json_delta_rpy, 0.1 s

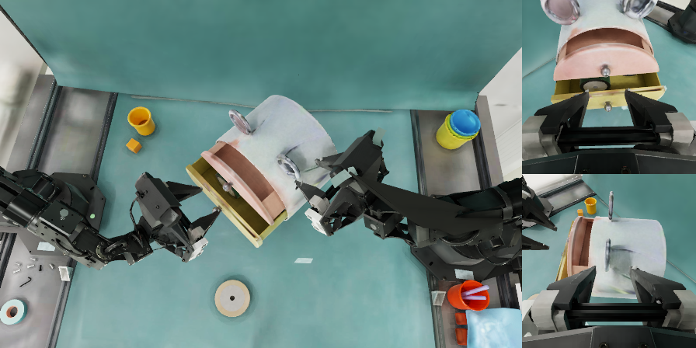R 32 -104 284, 53 63 -57, 77 -64 2, 47. L -8 92 216, 59 -61 -53, -72 -69 -1, 52. Camera -202 -29 873, 37 2 -93, 6 -100 0

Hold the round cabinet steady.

{"right": {"position": {"x": 0.8, "y": 0.5, "z": -0.1}, "rotation": {"roll": 0.0, "pitch": 0.1, "yaw": -0.8}, "grip": 0.69}, "left": {"position": {"x": -0.2, "y": -1.2, "z": -0.4}, "rotation": {"roll": 0.0, "pitch": -0.1, "yaw": 0.8}, "grip": 0.78}}
